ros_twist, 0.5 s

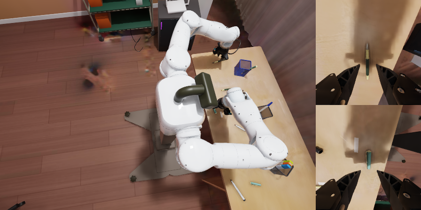R 315 100 54, -2 17 -99, -99 -12 0, 44. L 452 477 53, 17 3 -99, -17 99 0, 44. Camera -130 -199 1060, 4 33 -94, 99 -13 0

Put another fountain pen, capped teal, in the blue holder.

right_twist: {linear: {x: 0.001, y: -0.001, z: -0.045}, angular: {x: 0.02, y: -0.01, z: -0.01}}
right_gripper: {position: 0.028}
left_twist: {linear: {x: 0.000, y: -0.003, z: -0.043}, angular: {x: 0.02, y: -0.02, z: 0.00}}
left_gripper: {position: 0.028}
